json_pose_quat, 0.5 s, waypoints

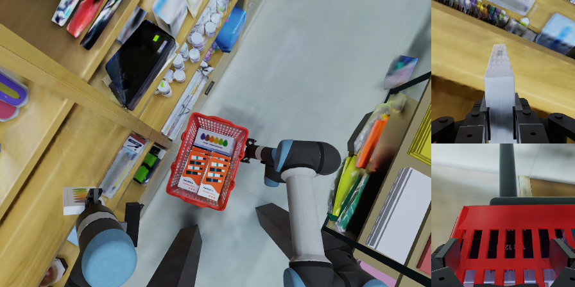R 514 -182 -571, 35 53 -77, -83 55 1, 73. L 428 313 252, 30 47 -83, -92 36 -13, 15. Camera 431 -7 889, 10 -3 -99, -27 -96 0
{"right": {"position": [0.514, -0.182, -0.571], "rotation": [0.295, -0.443, 0.831, 0.163], "gripper": 0.073}, "left": {"position": [0.428, 0.313, 0.252], "rotation": [0.269, -0.556, 0.779, 0.109], "gripper": 0.015}}

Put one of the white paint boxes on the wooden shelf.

{"left": {"position": [0.543, 0.305, 0.204], "rotation": [0.421, -0.691, 0.585, 0.045], "gripper": 0.000}}
